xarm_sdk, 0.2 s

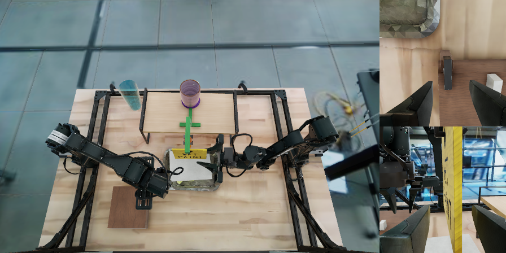R -41 -38 206, 8 99 12, 100 -8 0, 39. L -135 164 135, 2 -1 -100, -100 -1 -2, 35. Camera -300 -7 1038, 42 1 -91, 0 -100 -1
right.set_servo_cartesian([-40.5, -37.5, 205.9, 0.1, -83.0, -94.8])
right.set_gripper_position(413)
left.set_servo_cartesian([-135.3, 164.4, 135.2, -179.1, -0.6, -89.3])
left.set_gripper_position(364)

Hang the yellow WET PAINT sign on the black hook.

right.set_servo_cartesian([-42.1, -50.5, 206.9, 0.3, -83.4, -95.1])
right.set_gripper_position(418)
left.set_servo_cartesian([-135.3, 164.4, 135.0, -179.1, -0.6, -89.3])
left.set_gripper_position(382)
